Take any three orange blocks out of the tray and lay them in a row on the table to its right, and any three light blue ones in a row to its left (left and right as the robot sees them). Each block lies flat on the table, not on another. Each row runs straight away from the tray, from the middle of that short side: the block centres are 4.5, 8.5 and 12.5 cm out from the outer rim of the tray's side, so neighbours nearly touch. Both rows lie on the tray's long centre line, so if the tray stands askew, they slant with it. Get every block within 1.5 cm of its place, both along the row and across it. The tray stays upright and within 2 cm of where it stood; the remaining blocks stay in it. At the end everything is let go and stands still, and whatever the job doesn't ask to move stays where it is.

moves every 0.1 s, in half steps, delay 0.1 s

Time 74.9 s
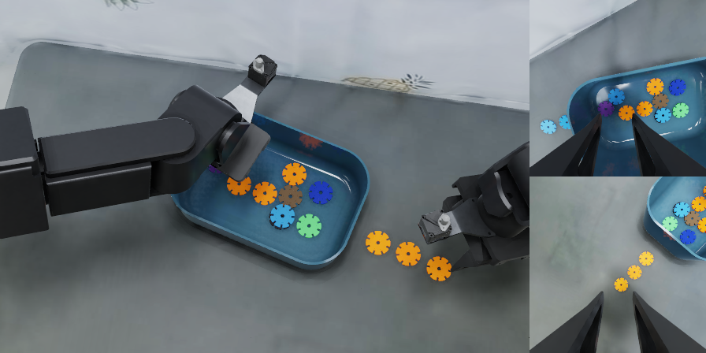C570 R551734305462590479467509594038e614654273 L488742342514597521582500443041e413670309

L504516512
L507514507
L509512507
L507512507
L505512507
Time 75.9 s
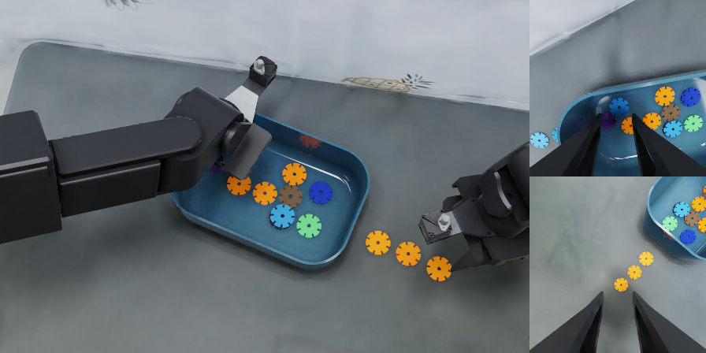C570 R551734305462590479467509594038e614654273 L488748345514597521583500444041e415673309

L505498503
L505498503
L504498501
L502496502
hold
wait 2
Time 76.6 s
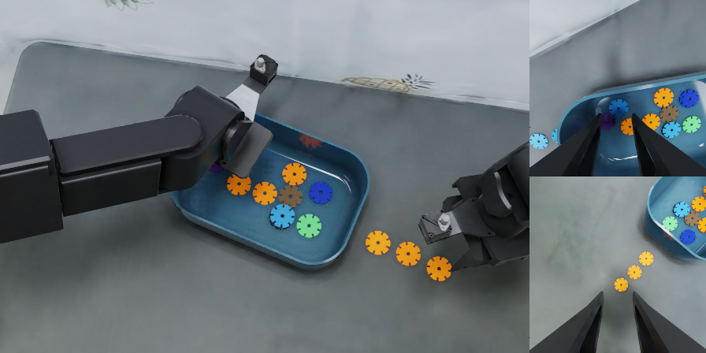C570 R551734305462590479467509594038e614654273 L489748345515597521583500444041e416674309

hold
L502512502
L505522503
L504526501
L504522501
L503518504
L500514502
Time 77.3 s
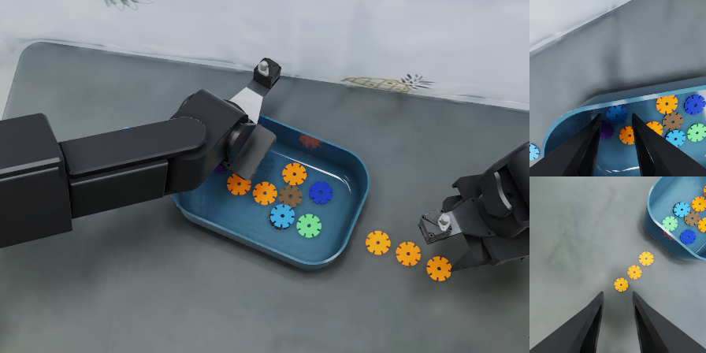C570 R551734305462590479467509594038e614654273 L490752346515597521583499444041e417676309

L500516500
L500518498
L500518498
L498512498
L498506498
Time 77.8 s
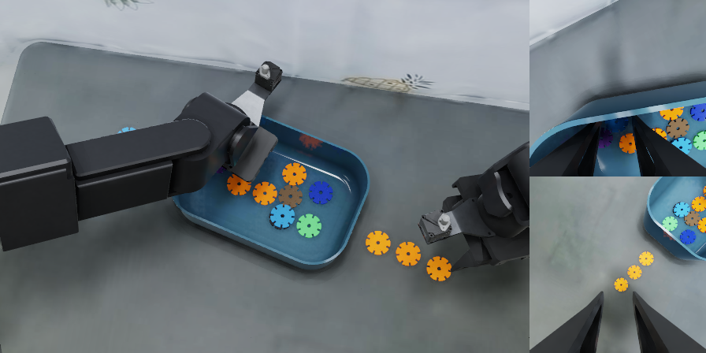C570 R551734305462590479467509594038e614654273 L491754346516597521583499444041e418677309

L498506498
L498504498
L498506498
L498506498
L498504498
L498504498
hold
L500504498
L498504498
L498504498
L498504498
L498500498
L498498498
L498498498500500502485
L500498498500500502485
L504496497500502500492
L503496495
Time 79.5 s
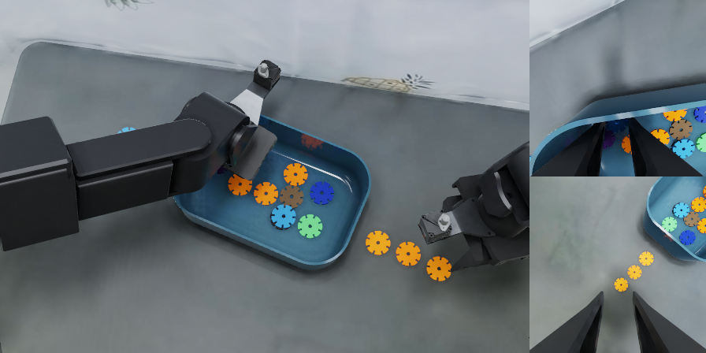C570 R551734305462590479467509594038e614654273 L490754347515596522584499446030e418677309

L503496495
L504496497
L499466492500502500506
L494438487
L499444494
L492460513507500495500
L486482514
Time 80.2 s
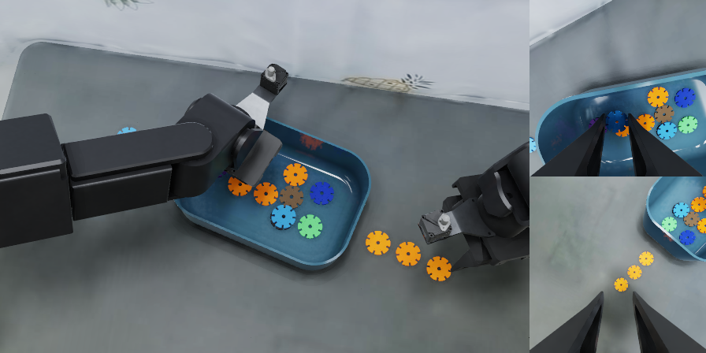C570 R551734305462590479467509594038e614654273 L491749343515597520582499443030e418675310

L487484510
L488484512
L488484512
L492488511
L499488508
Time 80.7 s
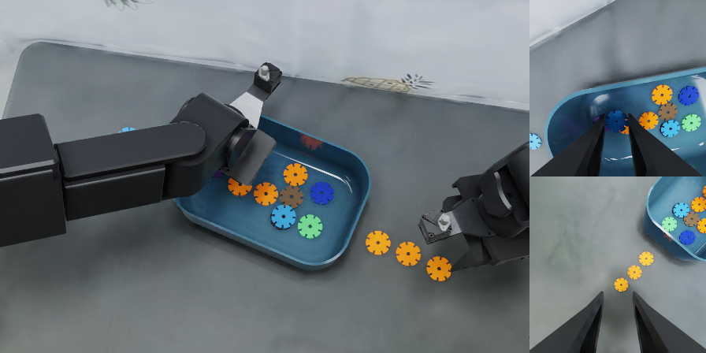C570 R551734305462590479467509594038e614654273 L489749343514597520583499444030e416674309

L503490506
L501492506
L499496504
hold
hold
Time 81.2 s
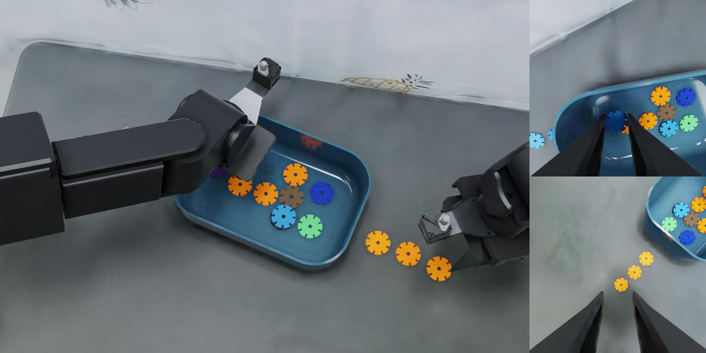C570 R551734305462590479467509594038e614654273 L490747344515597521583499444030e415673309

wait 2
L491470495500512500500
L482442490500524502500
L458436500502528502500
L444452502500530502500
L424486505497526505500
L421502515499524504500e444480474
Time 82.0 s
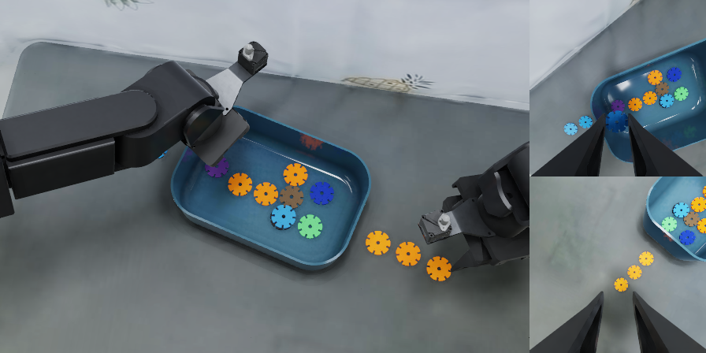C570 R551734305462590479467509594038e614654273 L482734344521596518567499426030e405663308

L445510514499510504500e467496482
L441512527500508502500
L437512523498520502500
L433514528499506506500
L428516535501506506500
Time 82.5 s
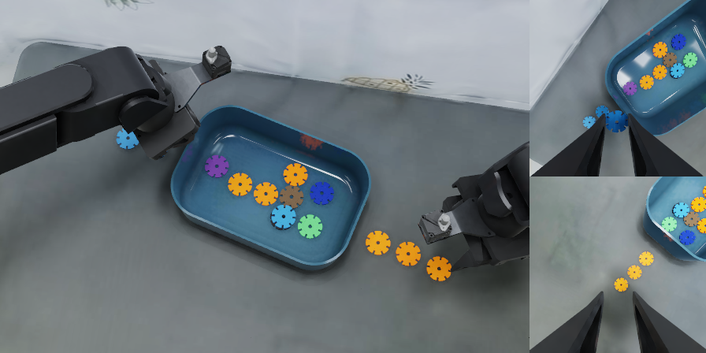C570 R551734305462590479467509594038e614654273 L470734346525596512551498414030e395659303

L433524524501522504500
L435524525501508506500
L428532531499506506500
L435542524499520504500
L441540523499506508500
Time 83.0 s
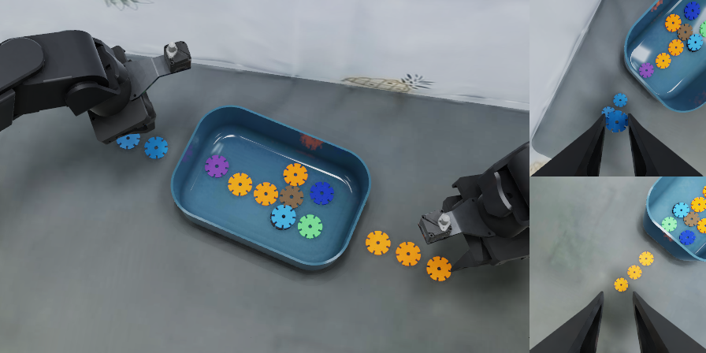C570 R551734305462590479467509594038e614654273 L458736350528596509534499406030e392656301

L447544522499506506500e508516503
L456550514499518504500
L456552518497508505500
L475552510497508505500
L492550501496510503500
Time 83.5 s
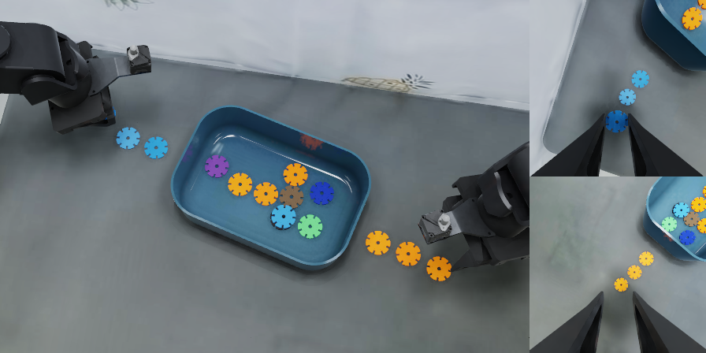C570 R551734305462590479467509594038e614654273 L446743356527596508523502403030e393657301

L495550497494510503500
L492546497497506505500
L493540497497504505500
L495538493495506505500
L497536494497506505500
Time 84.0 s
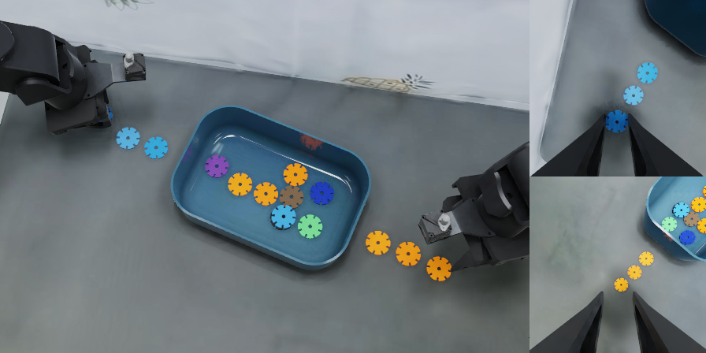C570 R551734305462590479467509594038e614654273 L444749357528596506516502401030e396659303

L501536494
L503538490
L505536489495502505500
L507530489494502503500
L505524491
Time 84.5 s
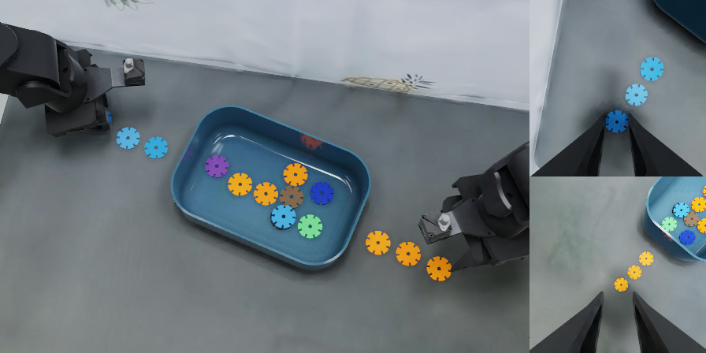C570 R551734305462590479467509594038e614654273 L443752357528596506515502401030e397661304

L503522490
L503522490
L505522489
L503518493
L502508498
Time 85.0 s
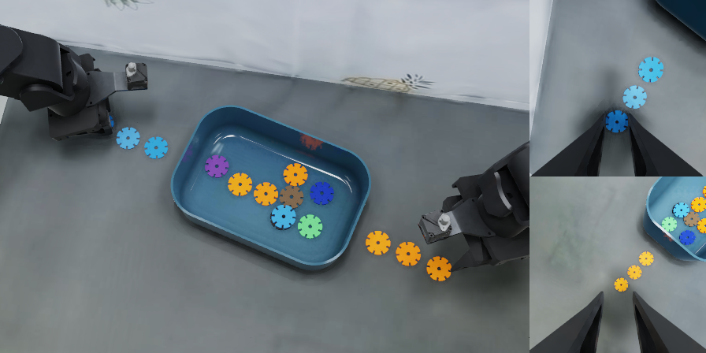C570 R551734305462590479467509594038e614654273 L444754356527596504514500401030e398662304

hold
hold
hold
L500502500500500500514
L502502500500500500509
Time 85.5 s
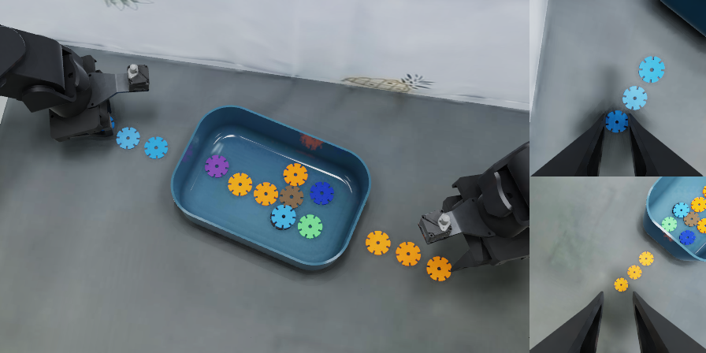C570 R551734305462590479467509594038e614654273 L444754356527596504514500401032e399662305

hold
hold
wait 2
L500456500
L500414500
L507378503503502495500
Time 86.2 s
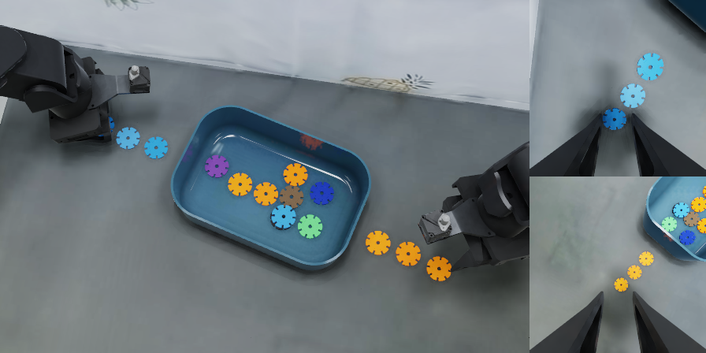C570 R551734305462590479467509594038e614654273 L444753355524597502514498401039e398661304

L495370511508500497500
L497418505505500495500
L504462501503502493500
L502482500
L500486502e489504492
